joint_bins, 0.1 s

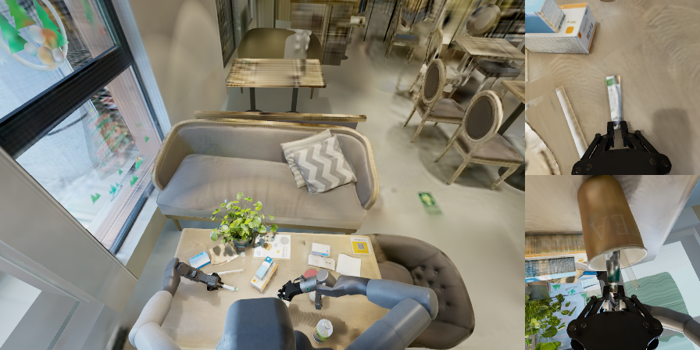R joints 90 61 -127 -113 -110 -11 -21, 309 -82 171, 5 71 -70, -94 27 21, 12. L joints -40 40 62 -48 -8 -37 -66, 410 216 18, -8 -69 -72, -92 33 -21, 11. Camera -54 9 1356, 69 -2 -73, -4 -100 0

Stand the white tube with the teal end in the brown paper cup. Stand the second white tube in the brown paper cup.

125 126 127 131 127 132 129 24 128 128 128 128 128 128 128 11
